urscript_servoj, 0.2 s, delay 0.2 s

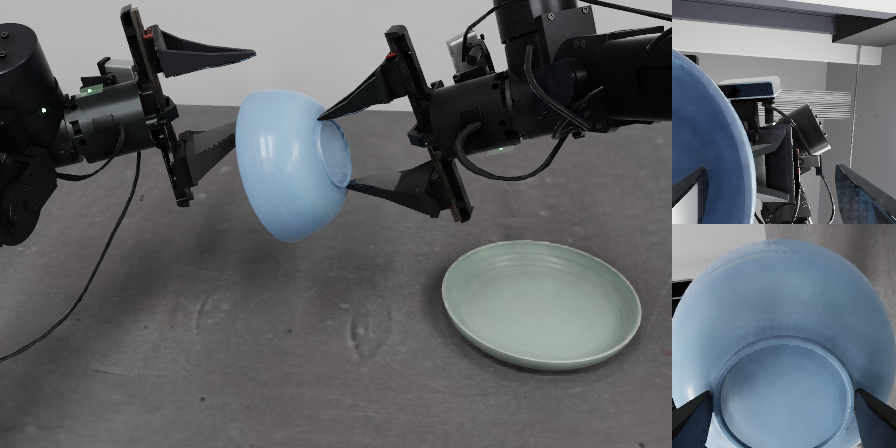R joints 23 83 61 -11 -50 65, 312 -29 229, 20 90 -39, -13 -37 -92, 61. L joints -16 92 40 70 59 -110, 330 53 274, 26 -95 16, 6 18 98, 53. Camera -338 -62 592, 83 5 -56, 6 -100 0
servoj([0.4005, 1.4448, 1.0605, -0.1860, -0.8776, 1.1418]) # right
rq_move(68) # right
servoj([-0.2852, 1.6096, 0.7065, 1.2210, 1.0216, -1.9162]) # left
rq_move(94) # left

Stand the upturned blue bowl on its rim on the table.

servoj([0.4190, 1.4529, 1.0892, -0.2318, -0.8181, 1.1190]) # right
rq_move(111) # right
servoj([-0.1057, 1.5287, 0.7327, 0.8708, 1.1604, -1.7306]) # left
rq_move(79) # left
